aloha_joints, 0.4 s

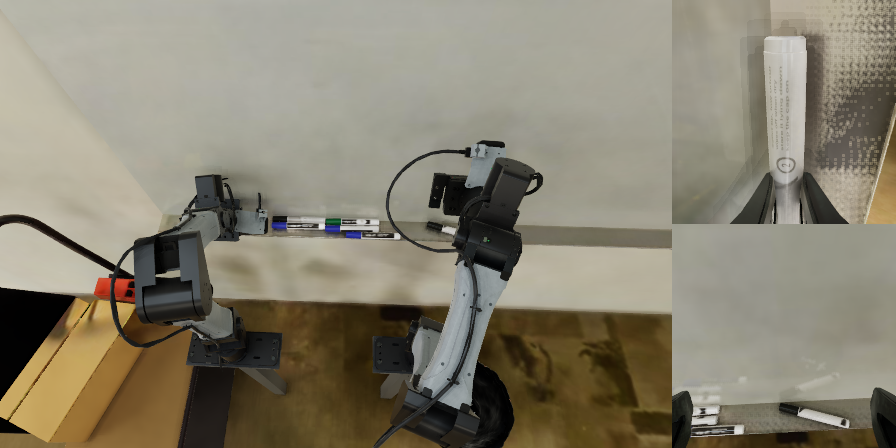R joints -20 51 65 -48 -16 -9, 270 -259 311, 85 -1 -53, -3 -100 -2, 98. L joints 11 85 37 -12 5 99, 322 254 27, 50 1 -87, -87 0 -50, 16. Camera -177 -42 965, 47 3 -88, 4 -100 -1
[0.184, 1.487, 0.642, -0.207, 0.085, 1.730, 0.16, -0.342, 0.885, 1.142, -0.845, -0.276, -0.161, 1.00]

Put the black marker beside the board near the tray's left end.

[0.188, 1.477, 0.650, -0.216, 0.088, 1.731, 0.32, -0.400, 0.888, 1.077, -0.833, -0.350, -0.346, 0.37]
